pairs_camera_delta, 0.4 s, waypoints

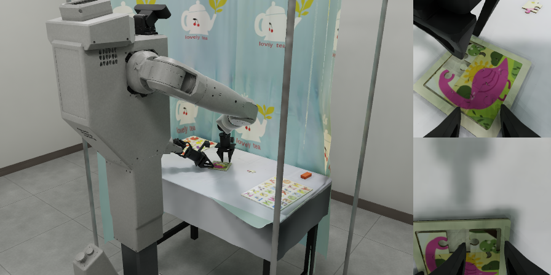R 107 125 2155, 6 93 36, 94 7 -34, 38. L 23 148 2124, 80 47 37, 21 35 -91, 39. Base. Head 0 51. Camera 883, 0 -94 -34

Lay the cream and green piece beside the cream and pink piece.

R: position x=-1 y=+3 z=+4 rotation rx=+0.0 ry=-0.5 rz=+0.0 grip=+2 | L: position x=-8 y=+11 z=+1 rotation rx=-0.6 ry=-0.6 rz=+1.6 grip=+1 | base forward=+0 left=+0 turn_left=+0.0
